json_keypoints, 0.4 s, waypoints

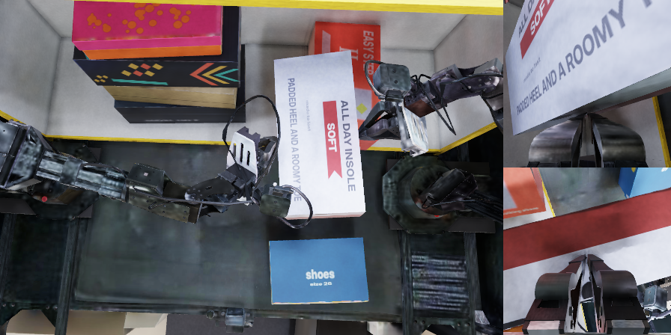R 64 -229 324, -19 63 -75, -97 1 26, 0. L 48 -68 296, 62 -62 -49, -59 4 -80, 0. Camera -147 -29 989, 20 1 -98, 4 -100 0
{"right": {"points": [86.6, -304.1, 414.2, 73.3, -228.8, 321.2, 54.0, -228.5, 326.3]}, "left": {"points": [-26.3, 6.2, 354.5, 41.8, -67.7, 288.1, 53.7, -68.5, 304.1]}}

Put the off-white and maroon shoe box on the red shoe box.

{"right": {"points": [134.5, -317.7, 399.2, 115.3, -243.6, 306.3, 96.3, -243.2, 312.6]}, "left": {"points": [14.9, -22.1, 365.4, 79.5, -101.7, 302.3, 91.5, -102.2, 318.3]}}
